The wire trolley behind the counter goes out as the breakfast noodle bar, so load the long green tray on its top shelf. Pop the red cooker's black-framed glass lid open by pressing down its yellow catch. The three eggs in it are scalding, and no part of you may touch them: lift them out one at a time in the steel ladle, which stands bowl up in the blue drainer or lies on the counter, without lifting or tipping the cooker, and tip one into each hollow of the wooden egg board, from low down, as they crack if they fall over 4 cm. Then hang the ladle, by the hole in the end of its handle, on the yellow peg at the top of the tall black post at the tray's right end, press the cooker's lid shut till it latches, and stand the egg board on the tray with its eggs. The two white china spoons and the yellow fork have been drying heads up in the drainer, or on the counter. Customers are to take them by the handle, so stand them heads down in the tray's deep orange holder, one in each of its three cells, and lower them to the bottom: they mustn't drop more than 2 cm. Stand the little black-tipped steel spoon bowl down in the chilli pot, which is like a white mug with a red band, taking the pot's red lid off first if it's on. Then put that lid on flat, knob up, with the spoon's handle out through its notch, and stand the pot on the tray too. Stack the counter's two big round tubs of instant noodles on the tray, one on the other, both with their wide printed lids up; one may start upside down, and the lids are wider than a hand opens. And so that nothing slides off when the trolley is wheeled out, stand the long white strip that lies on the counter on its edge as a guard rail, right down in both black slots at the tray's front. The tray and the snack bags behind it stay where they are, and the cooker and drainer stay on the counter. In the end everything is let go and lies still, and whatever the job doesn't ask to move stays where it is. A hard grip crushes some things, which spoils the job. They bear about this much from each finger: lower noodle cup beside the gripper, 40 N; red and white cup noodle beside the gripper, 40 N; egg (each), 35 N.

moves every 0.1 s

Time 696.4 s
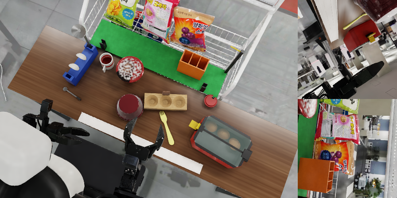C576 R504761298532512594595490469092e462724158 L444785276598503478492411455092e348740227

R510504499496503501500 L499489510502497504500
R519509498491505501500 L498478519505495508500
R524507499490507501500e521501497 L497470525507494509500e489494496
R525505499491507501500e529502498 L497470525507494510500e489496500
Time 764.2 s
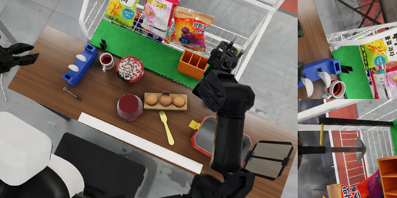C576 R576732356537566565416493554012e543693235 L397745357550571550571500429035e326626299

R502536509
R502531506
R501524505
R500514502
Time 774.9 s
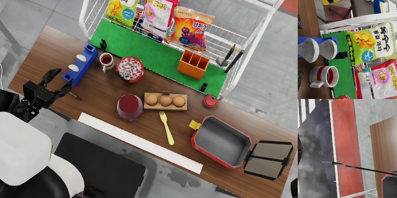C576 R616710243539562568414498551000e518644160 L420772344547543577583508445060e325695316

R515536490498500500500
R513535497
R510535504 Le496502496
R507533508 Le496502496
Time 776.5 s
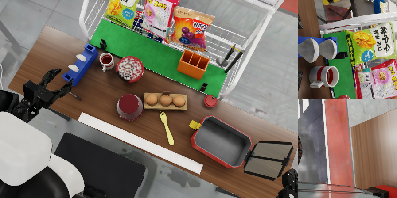C576 R624740247538564566414499550000e531657168 L420772344547543577583508445060e324696315

hold
hold
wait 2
R490496506
R480493512
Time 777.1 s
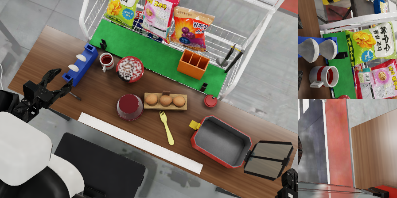C576 R623740248539564566414500551000e530656167 L420772344547543577583508445060e324696315

R471490518
R468491520
R466492521
R465494522
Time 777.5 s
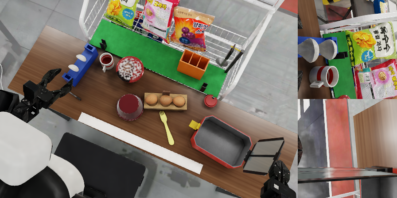C576 R613737254539564566414500551000e527653164 L420772344547543577583508445060e324696315

R467495521
R466498521e494489499
R465501521e496489501
R466505519
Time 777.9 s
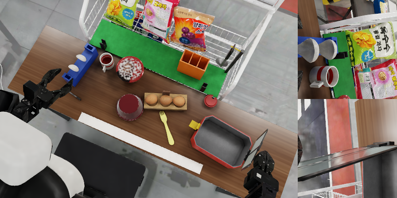C576 R599736263539564566414500551000e524650163 L420772344547543577583508445060e324696315

R466508519
R467509519
R467511518
R468515518
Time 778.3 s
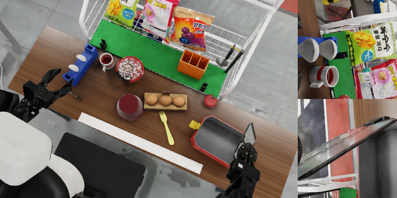C576 R588740269540564566414500551000e525651164 L420772344547543577583508445060e324696315

R469518518
R469519517
R471522516e512505511
R473525515e514508514
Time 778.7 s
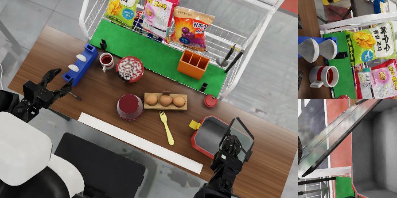C576 R578747276540563567414500551000e529654167 L420772344548543577583508445060e324696315

R473528512
R477529510
R478532509
R480532508
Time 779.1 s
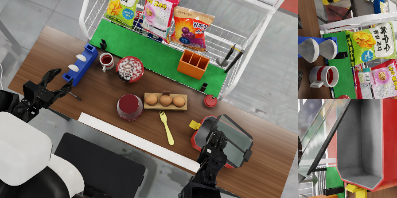C576 R570756281539563567414500551000e534659172 L420772344548543577583508445060e324696315

R484534506
R487536505
R490532502
R492533501
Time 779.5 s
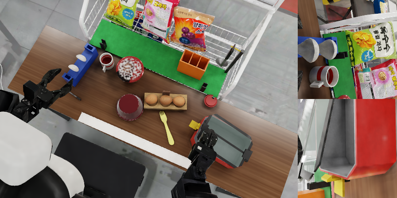C576 R564770284538563567414499550000e540668179 L420772344548543577583508445060e324696315

R494534501
R494526499
R498516497
R500512498
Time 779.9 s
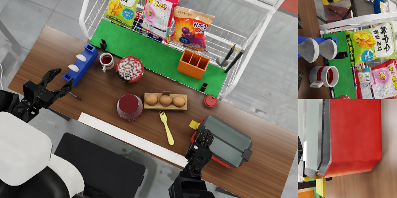C576 R563778285538563567414499550000e542674183 L420772344548543577583508445060e324696315

R499514497
R499516496
R498514495
R498510494
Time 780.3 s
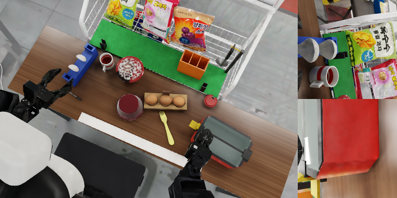C576 R563780286539563568414499550000e543676184 L420772344548543577583508444060e324696315

R498491494
R498475494
R498477499
R497489504
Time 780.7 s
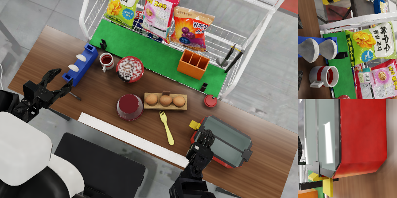C576 R563774284539564566414500551000e541671181 L420772344548543577583508444060e324696315

R498500500
hold
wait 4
L504504507499501503500
L508507512498501505500
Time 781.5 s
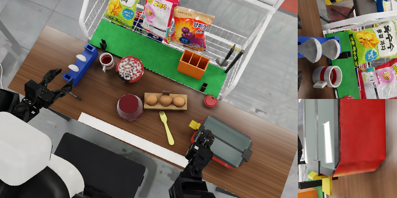C576 R563774284538564566414499551000e541671181 L420774345547546576582509444060e324695316

L511503515499501504500
L510502512500501503500
L506503510500501503500
L505503508
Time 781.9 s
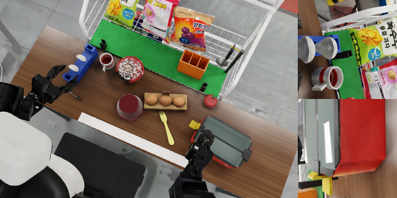C576 R563774284538564566414499551000e541671181 L423776349545549575581513443060e327694318

L505502508
L505502507
L504503506
L504503506
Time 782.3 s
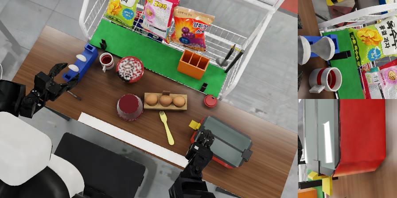C576 R563774284538564566414499551000e541671181 L425777352545549575581513443060e329695319

L503502504500500500470
L502500502500500500470
L500500500500500500476
L501500500500500500488
